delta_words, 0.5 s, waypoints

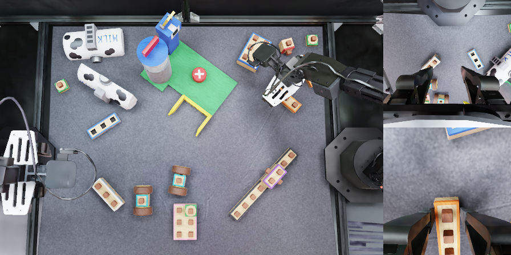R 249 830 206, 0 100 0, 69 0 72, 31. L -315 643 -14, 4 100 -1, 1 1 100, 53. Camera 844, 0 99 12, 100 0 0

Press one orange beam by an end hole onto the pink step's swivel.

R left 5 up 62 near 8 cw 1 close 31 L down 5 away 2 tipaway 1 tipleft 2 open 1
